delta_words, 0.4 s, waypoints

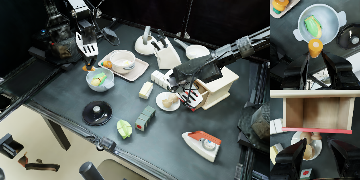R 177 570 473, 25 88 39, 60 18 -78, 45. L -190 509 587, -5 100 1, 42 3 -91, 27. Camera 631, 0 75 67, 100 0 0

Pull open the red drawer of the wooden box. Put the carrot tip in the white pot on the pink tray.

R left 9 up 26 near 4 ccw 1 open 1 L right 38 up 2 away 43 tipnear 2 cw 2 tipleft 4 close 13
